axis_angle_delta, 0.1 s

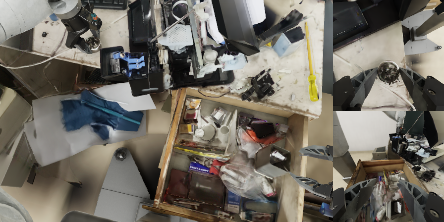R 268 -307 134, 18 86 -47, 98 -21 1, 55. L 513 319 40, -2 -17 -98, -99 11 0, 48. Camera 113 -19 786, 30 8 -95, 24 -97 0

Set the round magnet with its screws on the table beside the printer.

right position: 0.0 0.0 0.0; rotation: 0.07 -0.98 0.16 0.2; gripper: 5.5
left position: 0.4 0.4 -2.1; rotation: -0.14 0.11 0.98 0.4; gripper: 3.8
